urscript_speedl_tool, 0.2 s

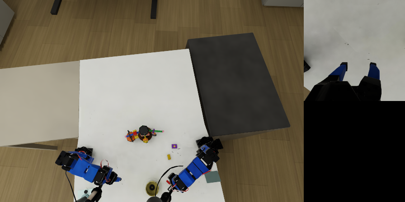R 95 847 -108, -7 100 -5, -69 -1 73, 51. L -186 801 -74, 3 100 -2, 86 -4 -51, 45. Camera 894, -1 94 33, 100 1 0

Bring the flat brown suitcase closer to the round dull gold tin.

speedl(in_tool([0.009, -0.013, 0.006, 0.00, 0.01, -0.03]), a=5) # right
rq_move(163) # right
speedl(in_tool([0.000, 0.000, 0.000, 0.00, 0.00, 0.00]), a=5) # left
rq_move(153) # left
